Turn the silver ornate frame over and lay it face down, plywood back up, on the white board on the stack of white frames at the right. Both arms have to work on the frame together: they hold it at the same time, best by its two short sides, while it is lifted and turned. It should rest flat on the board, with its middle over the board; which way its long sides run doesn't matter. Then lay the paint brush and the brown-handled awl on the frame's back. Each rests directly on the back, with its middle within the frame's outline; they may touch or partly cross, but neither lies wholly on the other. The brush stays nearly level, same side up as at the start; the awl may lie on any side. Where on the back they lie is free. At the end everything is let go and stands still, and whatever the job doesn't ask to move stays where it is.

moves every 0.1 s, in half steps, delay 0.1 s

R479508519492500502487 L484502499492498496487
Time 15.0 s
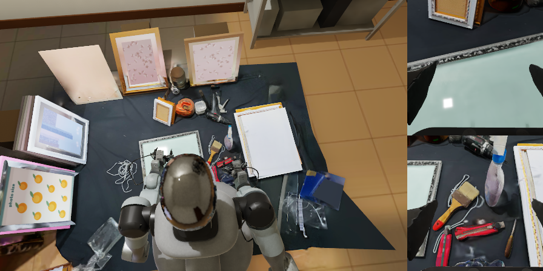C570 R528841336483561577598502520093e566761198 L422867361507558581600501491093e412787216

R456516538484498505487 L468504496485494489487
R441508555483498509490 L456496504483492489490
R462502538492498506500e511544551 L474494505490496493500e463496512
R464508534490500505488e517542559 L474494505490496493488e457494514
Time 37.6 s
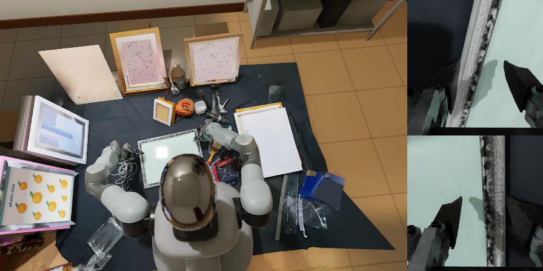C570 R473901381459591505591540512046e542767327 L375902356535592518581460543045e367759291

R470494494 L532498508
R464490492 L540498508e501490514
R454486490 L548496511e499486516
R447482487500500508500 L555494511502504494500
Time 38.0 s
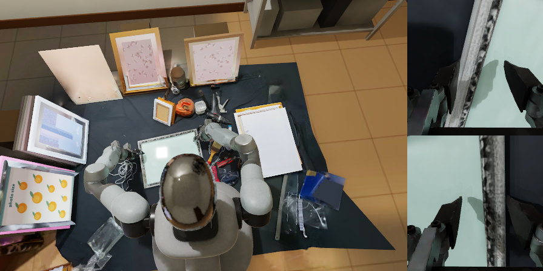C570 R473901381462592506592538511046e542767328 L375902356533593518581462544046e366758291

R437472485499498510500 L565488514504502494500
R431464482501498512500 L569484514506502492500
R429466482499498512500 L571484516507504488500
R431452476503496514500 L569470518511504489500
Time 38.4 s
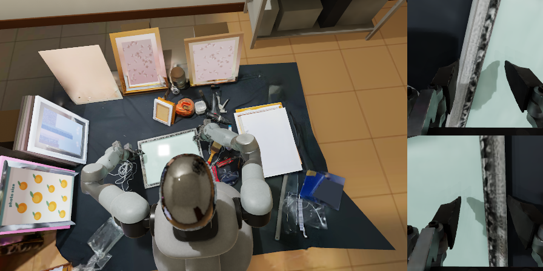C570 R473900382463593509593535511048e544766328 L376901355530593520583464543047e364755290

R431436474507494516500 L567456518517502491500
R431446472503494516500 L567462518513502489500
R433468472497494514500 L569478518507504486500e498490508
R433478474497496512500 L567486520505504488500e507498516
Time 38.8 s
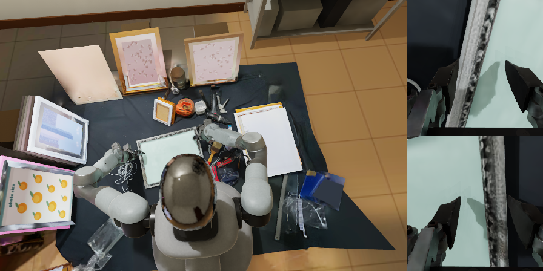C570 R473894382462592513592536513049e551763329 L376897355529592526583463541048e359751286

R433478474497496512500 L567486520503504488500
R433478474495496514500 L567488520503504488500
R433478474495494514500 L565488519503504486500
R433478474495494514500 L565488519503504486500
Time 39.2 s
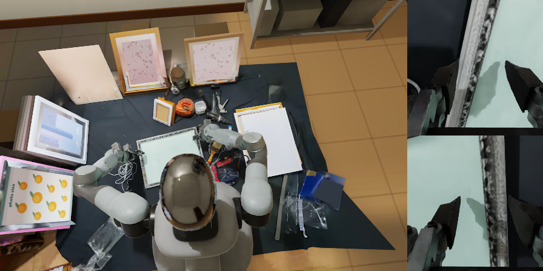C570 R473894382463592514593535513049e551763329 L376897355528592526583463541048e359750287

R433478476495496514500 L565488519503504486500
R433480476495496514500 L567488522505504488500
R433480476497496514500 L567488522505504488500
R433478476497496514500 L565488519503504488500
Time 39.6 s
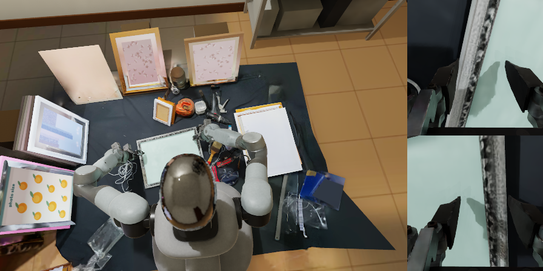C570 R473894382463592513593535514049e551763329 L376897355528592526583463541048e359750287

R431478474495496514500 L565488517503504486500
R433480472495494514500 L565488517503504486500
R433478474495494514500 L565490517503504488500
R431478474495496514500 L565490519503504488500
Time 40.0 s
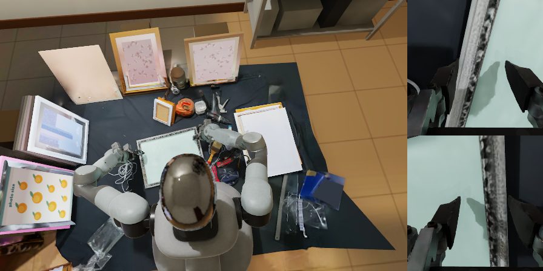C570 R473894382463592513593536514049e551763329 L376897355529592525583463541048e359750287

R431480474497496514500 L565490519503504488500
R433480474497496514500 L565490519503504488500
R433480474495496514500 L565488519505504488500
R433480472495494514500 L565488519505504486500
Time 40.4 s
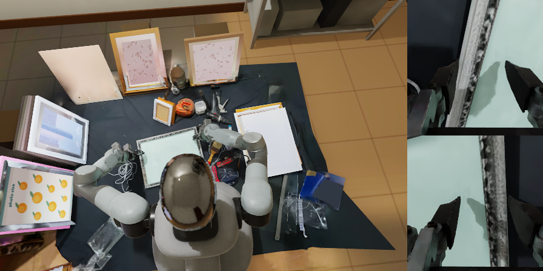C570 R473894383463592514592536513049e551763329 L376897355528592526583463541048e359750287

R433478472495494514500 L565490517503504486500
R431478474495496514500 L565490517503504486500
R433478474495496514500 L565490517503504488500
R433478474495496514500 L565488517503504488500
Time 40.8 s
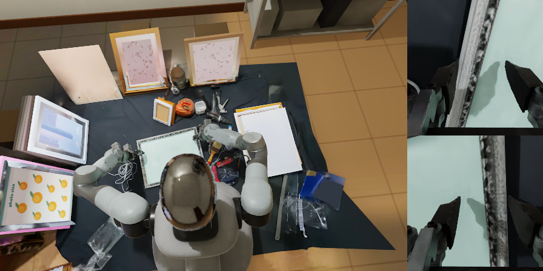C570 R473894382463592513592536514049e552763329 L376897355529592525583463541048e359750287

R433474474497494514500 L565484517507504488500
R433468474499494514500 L565478517509504488500
R431458474503494514500 L565470515511504489500
R433452472505494514500 L567464516515504491500
R433444470507492514500 L567458518517504491500
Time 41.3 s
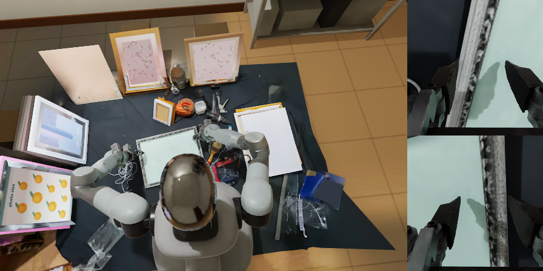C570 R473892383462591516592536515049e554762329 L376894355527591530584462539048e357748285

R435440471507492514500 L569452516519504491500
R435438471507490516500 L567448516521506491500
R436436469507490516500 L569448514521506491500
R438436469507490514500 L571448516523506491500
